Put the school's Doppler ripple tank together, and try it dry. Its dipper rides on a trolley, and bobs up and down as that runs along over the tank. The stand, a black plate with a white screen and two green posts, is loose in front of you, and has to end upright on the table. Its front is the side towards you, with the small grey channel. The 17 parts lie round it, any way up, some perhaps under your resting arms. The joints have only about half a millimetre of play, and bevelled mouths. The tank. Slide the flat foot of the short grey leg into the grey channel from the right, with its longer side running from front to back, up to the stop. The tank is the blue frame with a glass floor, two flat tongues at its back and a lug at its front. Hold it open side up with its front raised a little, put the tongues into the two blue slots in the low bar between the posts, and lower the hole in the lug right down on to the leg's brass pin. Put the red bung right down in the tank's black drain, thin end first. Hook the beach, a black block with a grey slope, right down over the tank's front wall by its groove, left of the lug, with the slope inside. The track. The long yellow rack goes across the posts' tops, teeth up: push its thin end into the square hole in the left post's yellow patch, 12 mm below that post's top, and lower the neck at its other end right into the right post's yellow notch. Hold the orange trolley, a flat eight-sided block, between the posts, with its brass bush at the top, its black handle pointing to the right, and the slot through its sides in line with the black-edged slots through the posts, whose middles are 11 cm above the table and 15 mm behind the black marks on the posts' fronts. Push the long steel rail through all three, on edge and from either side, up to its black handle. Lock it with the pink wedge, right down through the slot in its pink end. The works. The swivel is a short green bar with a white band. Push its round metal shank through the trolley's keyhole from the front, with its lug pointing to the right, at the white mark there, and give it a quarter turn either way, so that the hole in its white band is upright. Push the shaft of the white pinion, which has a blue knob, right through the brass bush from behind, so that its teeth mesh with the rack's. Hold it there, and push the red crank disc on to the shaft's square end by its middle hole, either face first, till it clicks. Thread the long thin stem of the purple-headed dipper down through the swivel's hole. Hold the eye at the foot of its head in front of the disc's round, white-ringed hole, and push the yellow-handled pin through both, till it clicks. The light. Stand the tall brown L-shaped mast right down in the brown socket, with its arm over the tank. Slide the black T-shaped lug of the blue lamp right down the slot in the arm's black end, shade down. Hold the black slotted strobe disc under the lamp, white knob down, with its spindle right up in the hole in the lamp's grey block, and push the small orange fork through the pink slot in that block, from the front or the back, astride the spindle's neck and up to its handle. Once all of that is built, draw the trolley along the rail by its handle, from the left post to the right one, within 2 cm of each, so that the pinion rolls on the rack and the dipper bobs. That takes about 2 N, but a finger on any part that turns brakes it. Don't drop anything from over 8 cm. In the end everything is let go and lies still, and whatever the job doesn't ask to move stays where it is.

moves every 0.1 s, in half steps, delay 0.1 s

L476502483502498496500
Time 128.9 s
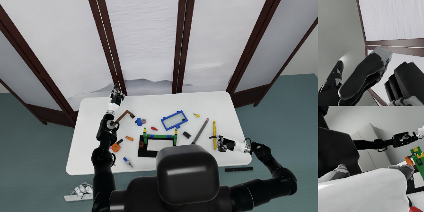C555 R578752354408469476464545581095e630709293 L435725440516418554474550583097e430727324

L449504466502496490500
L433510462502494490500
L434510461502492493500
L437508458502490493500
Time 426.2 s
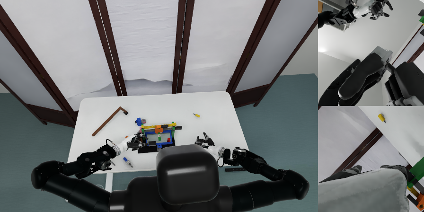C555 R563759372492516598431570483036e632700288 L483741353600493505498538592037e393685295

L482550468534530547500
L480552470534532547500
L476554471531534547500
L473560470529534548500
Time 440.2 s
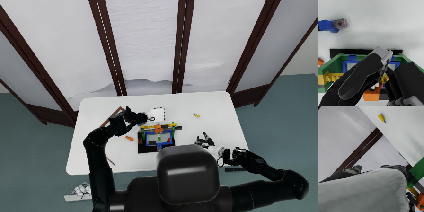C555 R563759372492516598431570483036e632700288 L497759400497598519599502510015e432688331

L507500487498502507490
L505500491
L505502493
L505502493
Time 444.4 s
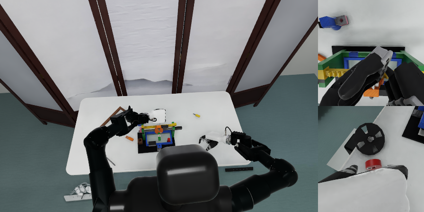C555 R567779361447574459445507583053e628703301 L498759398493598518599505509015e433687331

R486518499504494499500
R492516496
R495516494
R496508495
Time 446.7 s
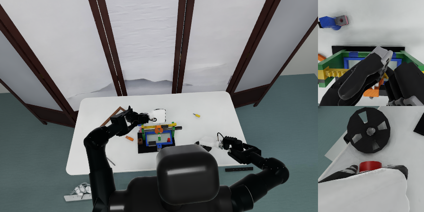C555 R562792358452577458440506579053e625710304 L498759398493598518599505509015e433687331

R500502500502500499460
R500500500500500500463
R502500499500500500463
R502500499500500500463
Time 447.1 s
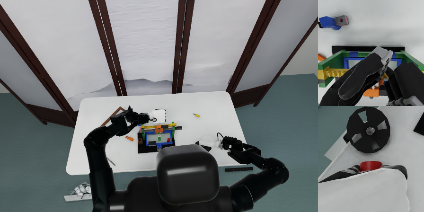C555 R561792358452577458440506579042e625710304 L498759398493598518599505509015e433687331

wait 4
R505476503
R509450508
R502420524498508507490
R491402533493518516490
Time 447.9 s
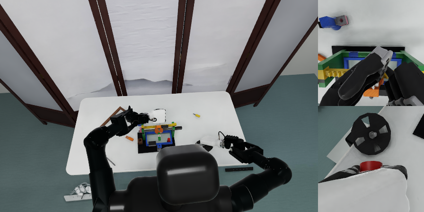C555 R562786358451576457441507580042e626707303 L498759398493598518599505509015e433687331

R480408532483528524490
R473418527477534529490
R470436517473534530490
R469450510470534530490
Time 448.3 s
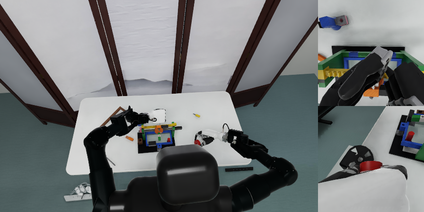C555 R557768364429558461458510590042e628702301 L498759398493598518599505509015e433687331

R471466503466534528490
R473474499465532526490
R472480497465530526490
R472486497463530528490
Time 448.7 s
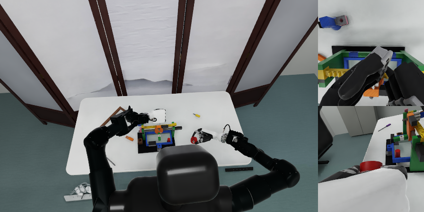C555 R551760365410531470478527594042e629701299 L498759398493598518599505509015e433687331

R472492497462532526490
R471496496461532524490
R468500495459530523490
R467504498459528523490
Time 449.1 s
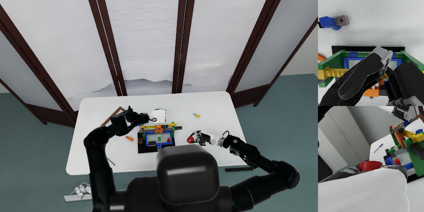C555 R546759365401507489494552585042e629703298 L498759398493598518599505509015e433687331

R463508499459528523490
R462512500458530521490
R459514500457530517490
R456516500456530515490
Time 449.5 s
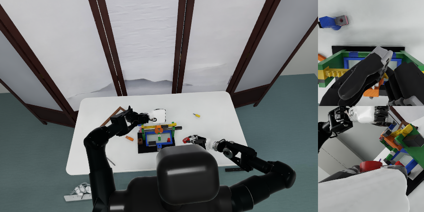C555 R540762366401492513503576565042e627707300 L498759398493598518599505509015e433687331

R447516505457530514490e479546522
R442518508458530511490e472552528
R428518507454530507490
R416510514456532503490
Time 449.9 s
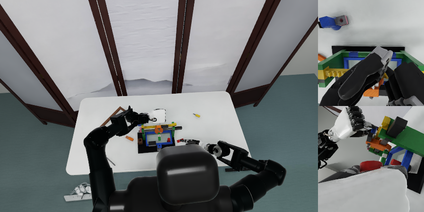C555 R531767368409495541510594534042e622714306 L498759398493598518599505509015e433687331

R389482519465526495490
R373468518470522488490
R387436551487522477490e338300656
R386424557492520471490e313296625
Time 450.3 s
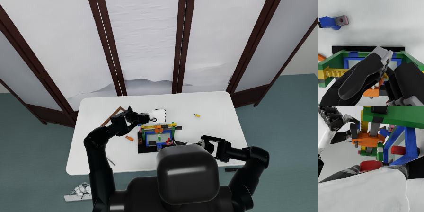C555 R514769367416507553512599505042e609710322 L498759398493598518599505509015e433687331

R413432558498514473490e340330582
R437438556506508479490e376370544
R456446544514500491490e429424514
R478476521509498498490
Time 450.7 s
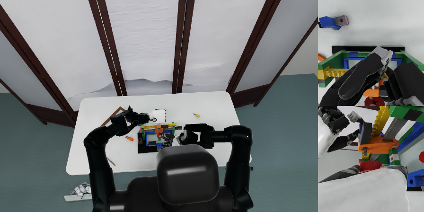C555 R502761375422520560524597499042e588687336 L498759398493598518599505509015e433687331

R492492506
R497496503e492488499
R497496503e494488499
R493492501
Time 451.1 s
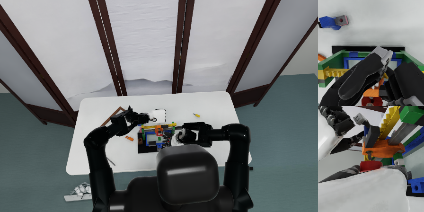C555 R501760376422520560525597501042e584684336 L498759398493598518599505509015e433687331

R493494501
R493494501
hold
hold
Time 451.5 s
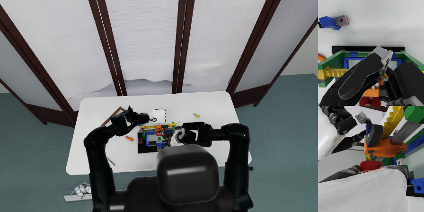C555 R500760376422519560525597502042e584683336 L498759398493598518599505509015e433687331

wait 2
R500500503499498498490
R502500506500496497490
R504500507
R502502506502498496490e476466496
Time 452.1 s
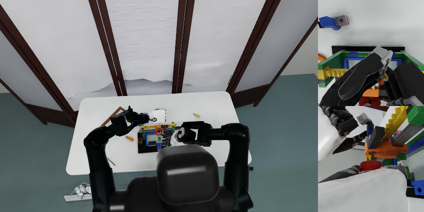C555 R500759377421520559526597502042e583682336 L498759398493598518599505509015e433687331

R501502507e471460496
R489486509
R496496508
R501500507
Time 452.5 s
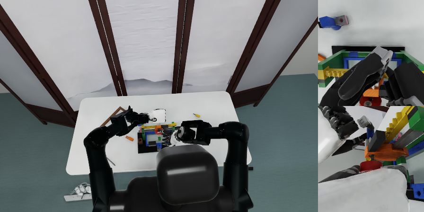C555 R500759378421520558527596503042e579677336 L498759398493598518599505509015e433687331

R499500508e475474495
R500498510e471468493
R496492508
R497494505
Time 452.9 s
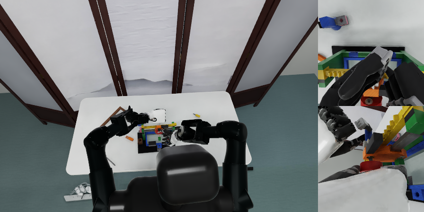C555 R501760379421521558528596502042e576674335 L498759398493598518599505509015e433687331

R497496503
R498496504
R498496504
R498496504
R498496504
R497496503
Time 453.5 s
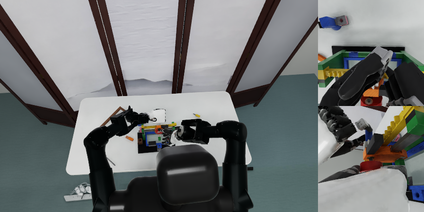C555 R501760379421521558528596503042e576674335 L498759398493598518599505509015e433687331

R497498503
R498498504
R498496504
R500496503
R500496503
R498498501
R498498501
R500498503
R498496507 L502502499
R499496511 L503504497498502501490
R500494516 L502504496
R498492520504500499490e479484496 L503504495497502500490
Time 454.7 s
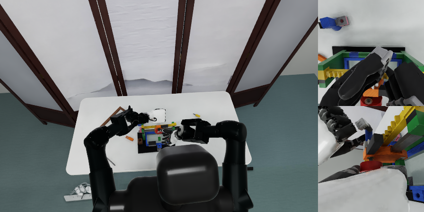C555 R500760380421522557528596502042e576674335 L497759399492598518599506509015e433687331

R500494518505500509490e493492498 L503504495
R500492516502500519490 L505504493
R503494513501504504490 L508506491
R504494512504504486490 L510506490
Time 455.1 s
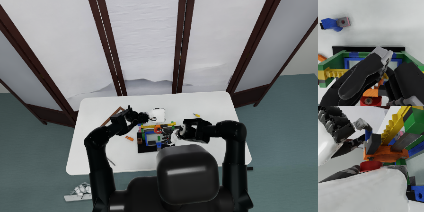C555 R500760380419517556522597502042e574673335 L497759399492598518599506510015e433687331

R503492513507502477490 L507504489
R503492513507502477490 L507504489
R503492513505502496490 L507506489
R502494509501500514490e510498500 L505504493
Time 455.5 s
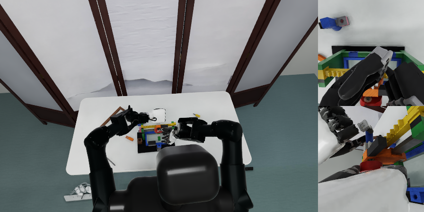C555 R500759381423526558534594503042e570671334 L497759399493598518599506509015e433687331

R501498504499500514490e510498500 L503504495
R501496504 L503504495
R503496503 L503502495
R503496503 L503502495
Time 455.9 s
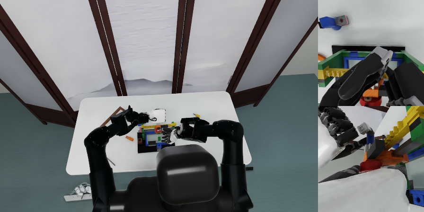C555 R500759382421522557529596503042e571671334 L497759398493598518599506509015e433687331

R503496503 L503502495
R501496504 L502502496
R501496504 L502502496
R501498504 L502502496
R501498504 L502502496
R500498503 L502502496
L502502496
L502502496
L502502496
R501496507503502500490 L503504495
R500494513 L504506492497502500490
R500494513504500499490 L504506492
R501492517 L506506488496504501490
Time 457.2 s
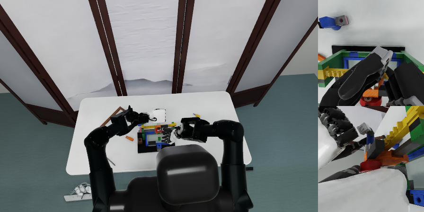C555 R500759382421522558528596503042e571670334 L498759399493598518599506509015e433687331

R502490522506502498490 L507508487494504499490
R503490523507502496490 L509508485494504499490
R502490522500502497490 L507508484494504499490
R502490522490502498490 L507508484496504501490
